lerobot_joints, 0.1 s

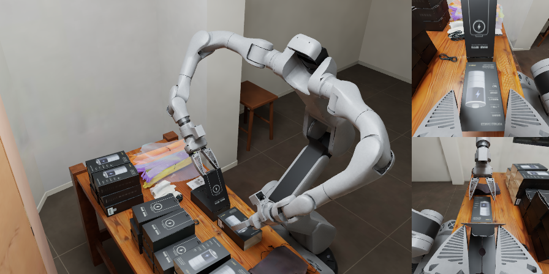R joints 64 -74 -157 -106 47 18 42, 372 -129 206, -3 77 -64, 100 5 0, 67. L joints -42 70 142 -110 -40 -5 -27, 363 111 96, 2 -66 -75, -100 -3 0, 113. Base. Head 0 49. Camera 1180 1017 1353, -47 -68 -56, -83 56 0
{"right_j1.pos": 64.1, "right_j2.pos": -74.2, "right_j3.pos": -156.8, "right_j4.pos": -106.1, "right_j5.pos": 46.7, "right_j6.pos": 18.4, "right_j7.pos": 42.2, "right_grip.pos": 56, "left_j1.pos": -42.5, "left_j2.pos": 70.4, "left_j3.pos": 141.6, "left_j4.pos": -109.7, "left_j5.pos": -40.5, "left_j6.pos": -4.6, "left_j7.pos": -26.8, "left_grip.pos": 94, "forward.pos": 0.0, "left.pos": 0.0, "turn_left.pos": 0.0, "pan.pos": 0.0, "tilt.pos": 49.1}

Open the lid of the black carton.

{"right_j1.pos": 63.9, "right_j2.pos": -73.6, "right_j3.pos": -156.3, "right_j4.pos": -106.9, "right_j5.pos": 47.9, "right_j6.pos": 18.2, "right_j7.pos": 41.9, "right_grip.pos": 55, "left_j1.pos": -43.6, "left_j2.pos": 69.6, "left_j3.pos": 143.8, "left_j4.pos": -109.4, "left_j5.pos": -41.3, "left_j6.pos": -5.4, "left_j7.pos": -26.1, "left_grip.pos": 95, "forward.pos": 0.0, "left.pos": 0.0, "turn_left.pos": 0.0, "pan.pos": 0.0, "tilt.pos": 49.0}
